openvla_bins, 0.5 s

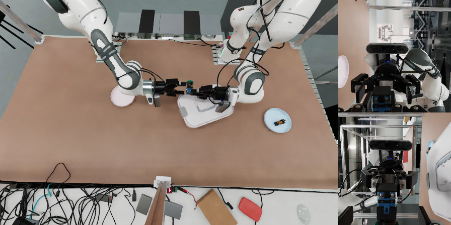R 90 -130 716, 100 3 0, -1 32 95, 89. L 130 -109 710, -100 -5 3, -1 -31 -95, 29. Camera 933, 0 -33 -95

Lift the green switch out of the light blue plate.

128 128 128 128 128 128 255 125 127 129 128 128 128 1
